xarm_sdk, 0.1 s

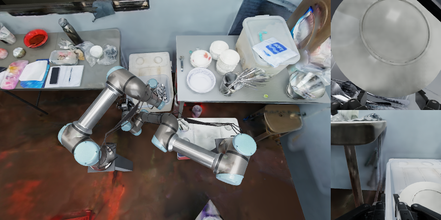R 522 318 -257, 92 8 -38, 9 -100 -1, 17. L 648 95 -347, 30 7 -95, 83 48 29, 87. Camera -142 7 1076, 38 -1 -92, -6 -100 -1
right.set_servo_cartesian([522.2, 318.5, -256.9, -178.8, -67.5, 3.8])
right.set_gripper_position(165)
left.set_servo_cartesian([647.8, 94.9, -347.4, 163.0, 5.0, 118.8])
left.set_gripper_position(845)

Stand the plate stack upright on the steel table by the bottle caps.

right.set_servo_cartesian([524.7, 314.9, -256.9, -179.3, -67.6, 3.8])
right.set_gripper_position(0)
left.set_servo_cartesian([644.6, 100.1, -344.0, 159.6, 0.0, 115.5])
left.set_gripper_position(850)
